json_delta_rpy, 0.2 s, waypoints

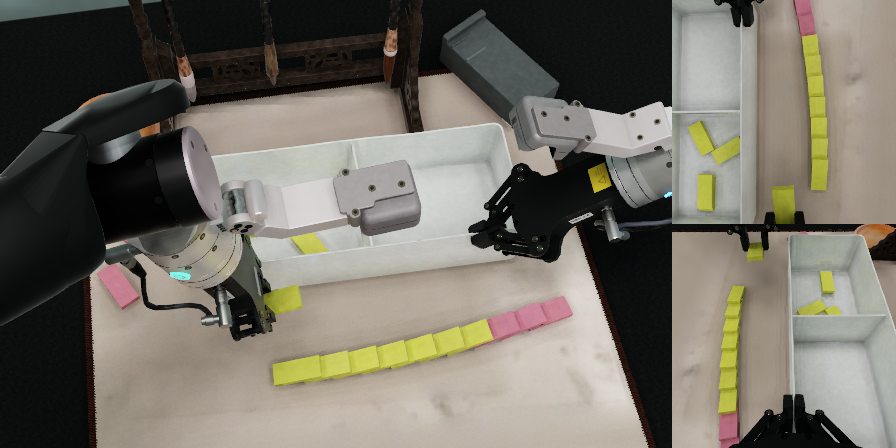R 490 -141 69, 0 76 -64, 100 0 0, 2. L 441 63 92, 6 -22 -97, -100 -6 -5, 19. Camera 161 35 804, 44 -6 -90, -13 -99 0

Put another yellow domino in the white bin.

{"right": {"position": {"x": -0.1, "y": -0.2, "z": 0.1}, "rotation": {"roll": 0.3, "pitch": -0.2, "yaw": -0.3}, "grip": 0.00}, "left": {"position": {"x": 61.7, "y": -27.2, "z": 16.9}, "rotation": {"roll": 1.2, "pitch": -3.2, "yaw": 4.9}, "grip": 0.07}}
